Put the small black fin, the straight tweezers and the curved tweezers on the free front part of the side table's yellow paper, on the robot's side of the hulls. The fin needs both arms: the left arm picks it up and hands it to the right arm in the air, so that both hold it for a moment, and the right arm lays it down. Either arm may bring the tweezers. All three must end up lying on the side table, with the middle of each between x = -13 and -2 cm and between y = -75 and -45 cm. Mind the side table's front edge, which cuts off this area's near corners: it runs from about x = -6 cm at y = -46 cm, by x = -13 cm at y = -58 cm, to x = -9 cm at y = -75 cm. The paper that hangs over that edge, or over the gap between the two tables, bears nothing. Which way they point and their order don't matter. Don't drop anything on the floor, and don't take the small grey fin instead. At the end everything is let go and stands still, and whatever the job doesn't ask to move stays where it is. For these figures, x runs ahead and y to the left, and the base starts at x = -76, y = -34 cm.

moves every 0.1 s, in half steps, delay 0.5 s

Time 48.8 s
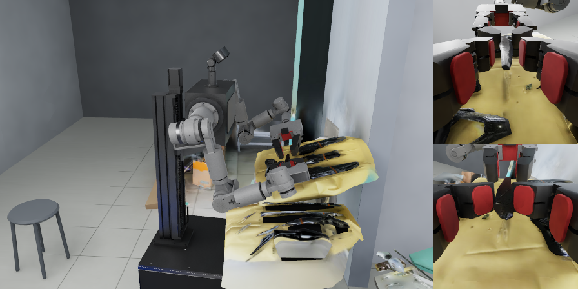C520 R589682678518514597595471486003e506687590 L592676700487521403408534520070e546683812 E500552

R429526397503514508498e419500488 L503454589
R429526397503514506498e431494490 L504458581
R431524396503514506498 L502464571
R431524396503514506498 L501474553e510482521
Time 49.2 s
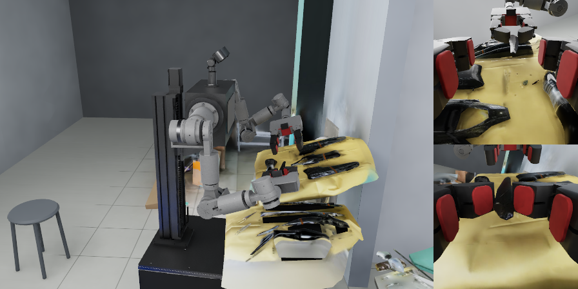C520 R578686660527514595594475477003e491690584 L592671710486521403408534521106e547679818 E500552

R431524396501514506498 L501480538e510486510
R431524396501514506498e451482476 L501490520
R431524396503514506498e459482475 L501498506
R433524396503514506498 L498500500
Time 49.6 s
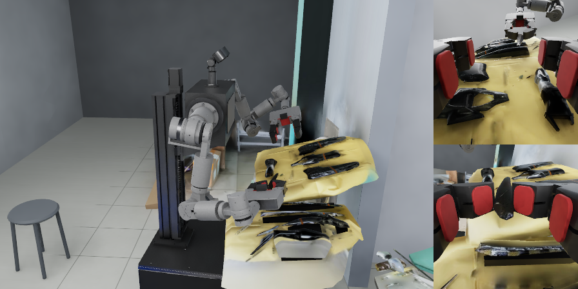C520 R563692637537513592592480466003e474689580 L593662728486521403408534521106e550673828 E500552

R433524396501514506498
R433524394501516506498
R433524394503516506498
R439538397503514506498
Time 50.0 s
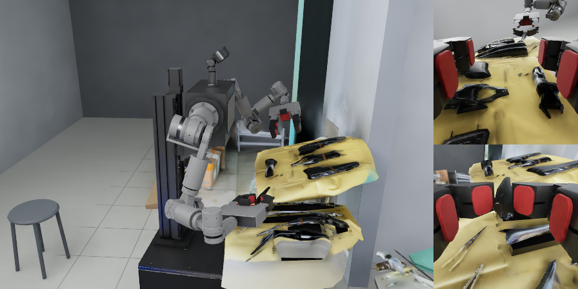C520 R548697615546514588588484456003e461685574 L594659735486521403408534520106e552670831 E500552

R444550402501512506498
R469562436499508504498e506462432
R490570467e528472440
R499556482
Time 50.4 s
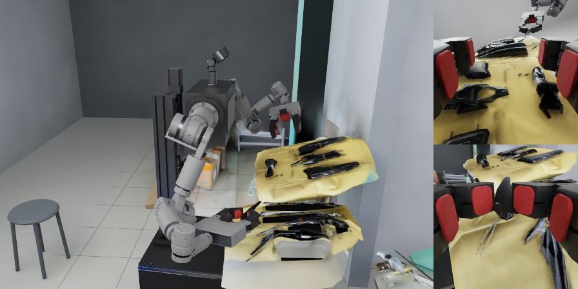C520 R533703593556514582583489446003e453679565 L594659735486521403408534521106e552670831 E500552

R502538487
R503520491
R503506495
R503502495
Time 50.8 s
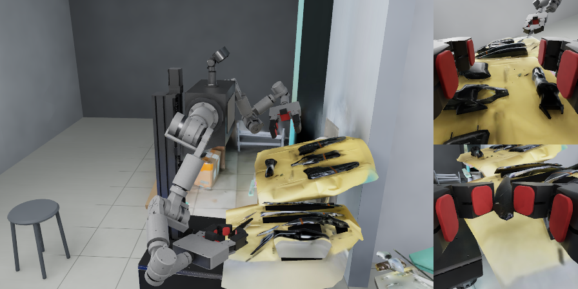C520 R523714577561514578579492440003e451672552 L594659734486521403408534521106e552670831 E500552

R503504493e504494489
R501504496e504494489
R501502496
R502502498e505496491
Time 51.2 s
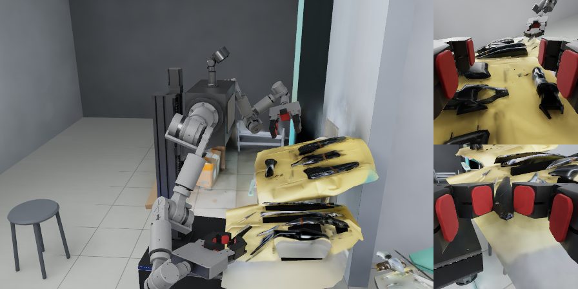C520 R522721576561515578579492439003e456670547 L594659734486521403408534521106e552670831 E500552

Re506496491
Re506496491
Re505496491
R500498498500500500540e505496493
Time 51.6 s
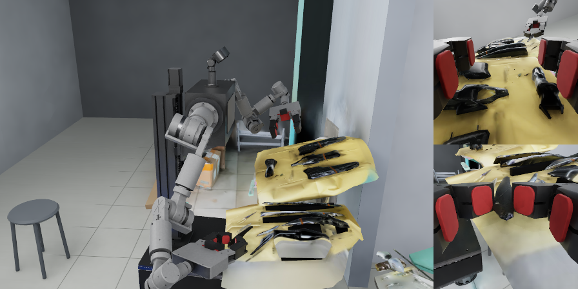C520 R523720575561515578579492439003e456670547 L594659735486521403408534521106e552670831 E500552

R500498498500500500540e503496493
R500494500500498500540
R498492500500500500522
R496480499500500500540
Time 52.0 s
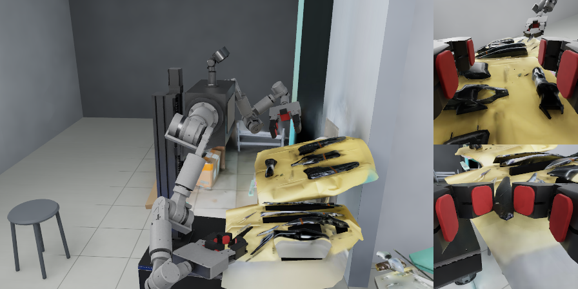C520 R523721575561515578579492439003e456670547 L594659735486521403408534521106e552670831 E500552

R493468497502500500540
R494456491502492500515
R494448487500484500514
R493440481498480498500e524456443
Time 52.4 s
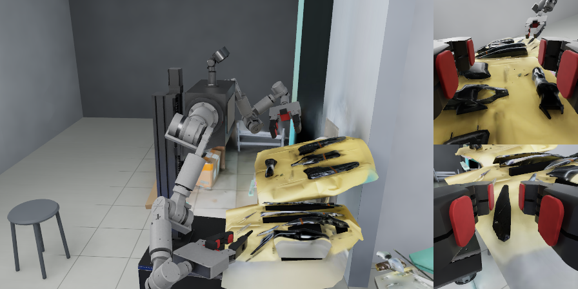C520 R523720575561515578579492440061e455669547 L594659735486521403408534521106e552670831 E500552

R492436477500476500500e540444430
R494444477500476500500
R496454480500480498500
R498470486500486500500
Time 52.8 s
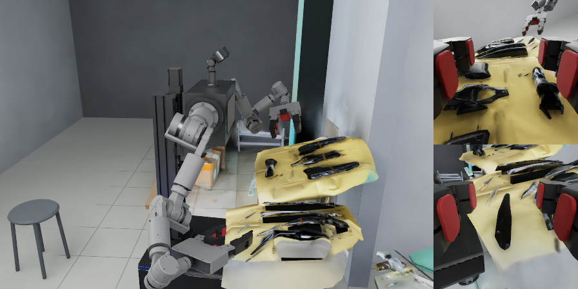C520 R521712573558515580581493442106e455667545 L594659734486521403408534521106e552670831 E500552

R499482492498490500500
R499492496
hold
hold
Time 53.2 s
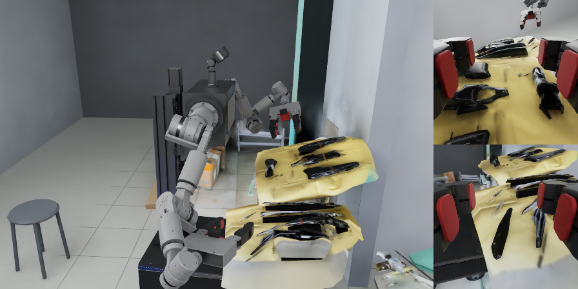C520 R520700569544515589590492457106e464658532 L594659734486521403408534521106e552670831 E500552

hold
hold
hold
hold
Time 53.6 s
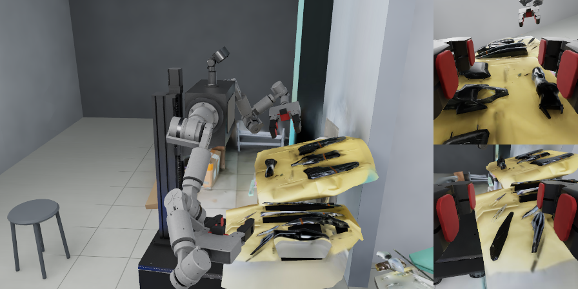C520 R520696567538515591592492463106e471653528 L594659735486521403408534521106e552670831 E500552

hold
hold
hold
hold
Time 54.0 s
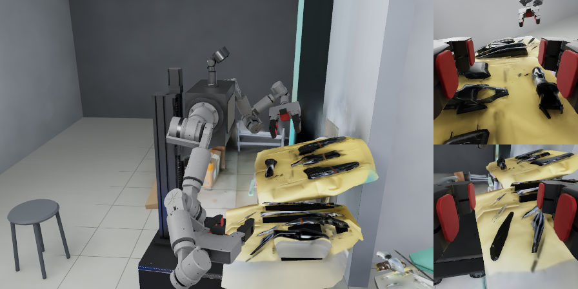C520 R520697568538515591592492463106e471653528 L594659735486521403408534521106e552670831 E500552

hold
hold
hold
hold
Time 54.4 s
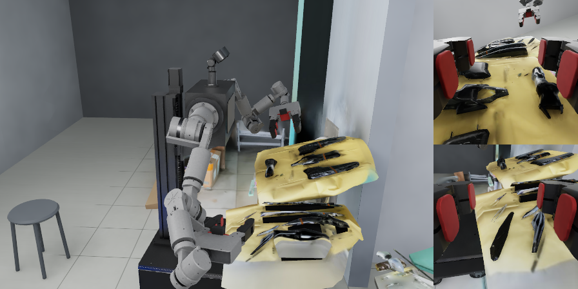C520 R520697568538515591592492463106e471653528 L594659735486521403408534521106e552670831 E500552

done
